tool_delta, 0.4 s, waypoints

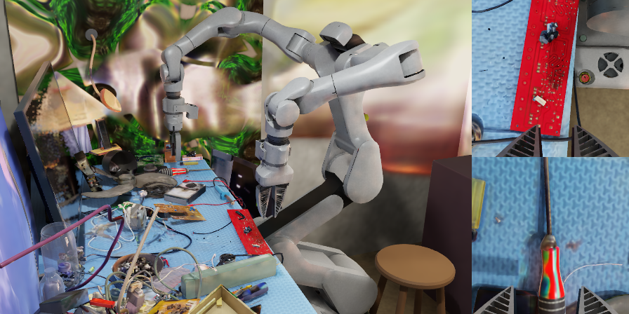R -243 729 2023, -1 100 1, 36 1 -93, 54. L 96 686 1405, -6 98 16, 93 0 38, 27. Camera 817, 0 34 94, 100 0 0

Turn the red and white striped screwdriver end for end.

R503503567499501494502 L500500500500500500501
